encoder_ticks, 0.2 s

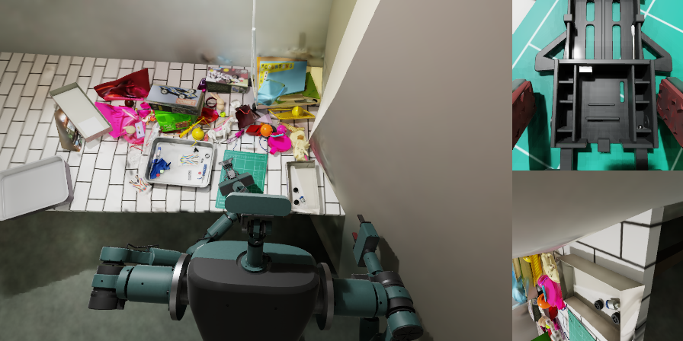R joints 99 -100 74 143 -20 -58 -88, 249 -414 174, 76 0 -65, -65 0 -76, 86. L joints -135 -128 128 -71 61 83 -69, 468 127 21, 48 25 -84, 46 -89 0, 59. Camera 46 1 1324, 34 1 -94, 6 -100 1
3177,912,2884,3675,1817,1383,1049,86,514,591,3507,1237,2739,2994,1264,59

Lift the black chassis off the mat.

3177,912,2884,3675,1817,1383,1049,86,514,591,3507,1237,2739,2994,1264,52
